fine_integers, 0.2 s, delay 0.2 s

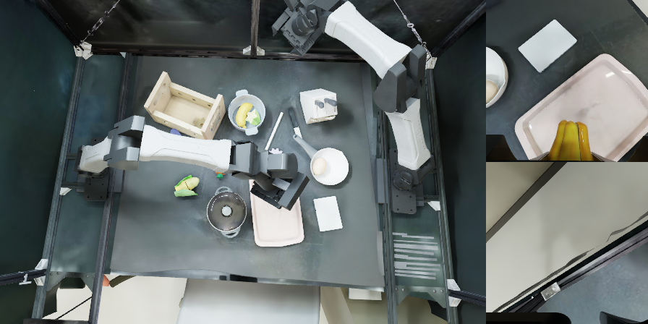R 400 -91 128, 43 12 -89, -53 -77 -36, 72. L -49 -66 81, -27 -47 -84, -85 52 -2, 44. Camera -185 8 983, 23 1 -97, 4 -100 0
39993,-9058,12831,-26752,9153,-5564,7188,-4914,-6627,8116,12726,-22863,4010,4448

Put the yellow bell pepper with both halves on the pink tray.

39993,-9051,12822,-26742,9146,-5543,7165,-4695,-6732,4223,13427,-23169,3657,3902
